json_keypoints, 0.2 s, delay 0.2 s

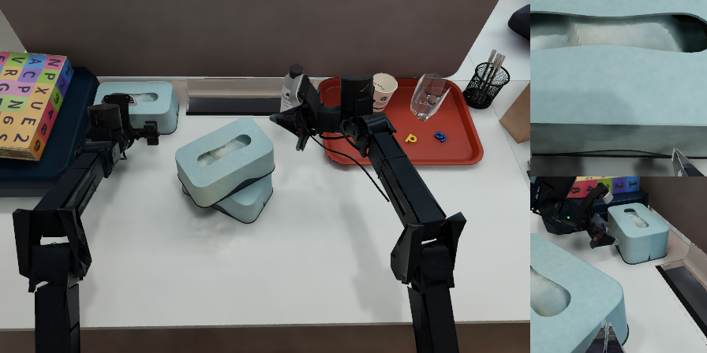R 590 -40 187, 27 92 -28, 96 -29 -3, 0. L 681 320 44, 81 1 -59, 1 -100 -1, 87. Camera 16 4 851, 54 -2 -84, -1 -100 2
{"right": {"points": [556.8, -150.6, 219.9, 580.2, -37.2, 186.8, 599.3, -43.1, 186.2]}, "left": {"points": [584.0, 318.6, 115.5, 681.2, 266.6, 44.0, 680.0, 373.6, 44.7]}}

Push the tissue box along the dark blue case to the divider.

{"right": {"points": [556.7, -150.6, 219.9, 580.2, -37.2, 186.8, 599.3, -43.1, 186.2]}, "left": {"points": [593.0, 317.6, 118.6, 690.9, 265.7, 47.7, 689.4, 373.2, 48.6]}}
